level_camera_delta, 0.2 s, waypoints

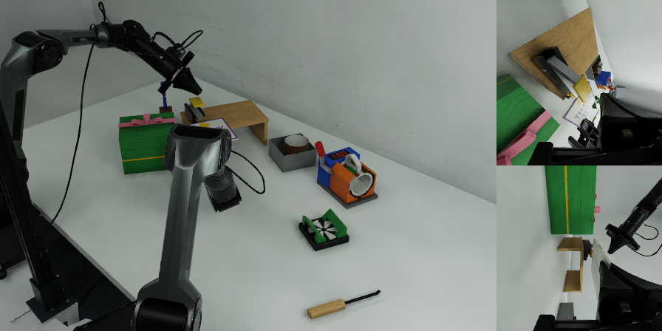R -124 623 1056, -30 -2 95, 0 -100 -2, 4. L -140 542 1213, 76 64 -13, 63 -77 -13, 0. Camera 738, 0 54 84, 100 1 0

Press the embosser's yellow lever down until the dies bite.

R499507506497501501496 L500500500500500500500
